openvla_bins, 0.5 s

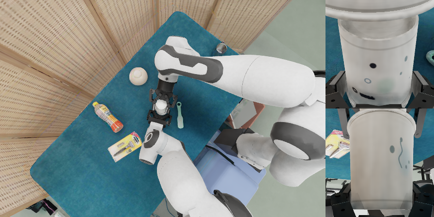R -13 2 754, -22 86 45, 96 26 -4, 53. L -5 5 916, 22 -74 63, 96 26 -3, 73. Camera 938, 0 -15 -99

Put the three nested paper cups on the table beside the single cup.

128 128 125 128 128 128 159 128 128 128 128 129 128 219
